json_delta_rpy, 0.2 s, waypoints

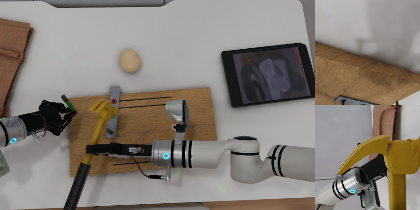R 237 124 147, 7 97 -24, -2 -24 -97, 24. L 344 196 73, 40 -67 -63, 86 52 0, 10. Camera 150 13 853, 26 -4 -97, -3 -100 4

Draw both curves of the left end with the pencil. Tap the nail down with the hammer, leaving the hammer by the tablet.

{"right": {"position": {"x": 23.0, "y": -60.7, "z": -3.0}, "rotation": {"roll": -13.1, "pitch": -5.1, "yaw": 2.1}, "grip": 0.17}, "left": {"position": {"x": 18.6, "y": -50.5, "z": -5.1}, "rotation": {"roll": 0.0, "pitch": -0.2, "yaw": -0.4}, "grip": 0.00}}
